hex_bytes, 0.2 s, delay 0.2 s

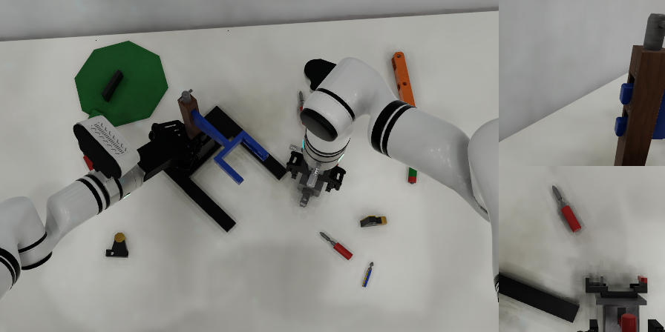R 104 979 279, 1 100 0, 93 -1 -37, 53. L -90 959 352, 61 49 62, 72 0 -70, 20. Camera 1038, 0 96 29, 100 0 0

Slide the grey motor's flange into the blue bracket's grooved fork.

7F77F984C800800800226800800800800800800FFF
